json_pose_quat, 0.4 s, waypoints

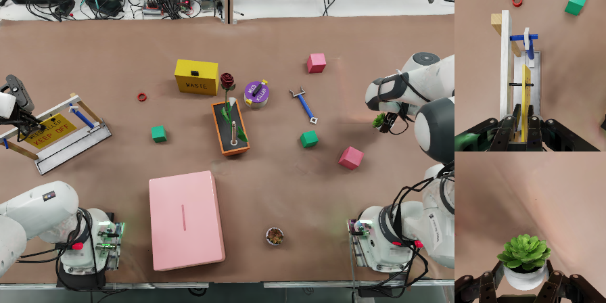R 383 -611 72, -13 -17 -98, 85 -53 -2, 62. L 321 657 218, 12 -13 -98, -83 -56 -2, 13. Camera -77 22 1045, 34 0 -94, -1 -100 0
{"right": {"position": [0.383, -0.611, 0.072], "rotation": [0.045, 0.868, 0.484, -0.098], "gripper": 0.062}, "left": {"position": [0.321, 0.657, 0.218], "rotation": [0.031, 0.880, -0.467, 0.084], "gripper": 0.013}}

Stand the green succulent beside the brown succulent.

{"right": {"position": [0.364, -0.443, 0.091], "rotation": [-0.109, 0.747, 0.656, -0.026], "gripper": 0.021}}
